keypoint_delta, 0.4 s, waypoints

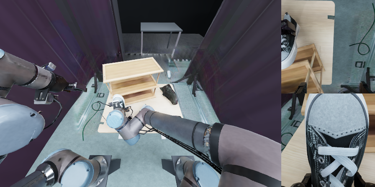R -167 612 299, -16 82 55, 96 0 28, 71. L -356 349 294, 0 89 45, -100 0 -1, 88. Camera 763, 0 79 62, 100 0 0

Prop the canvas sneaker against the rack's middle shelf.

R500501506537501511460500490
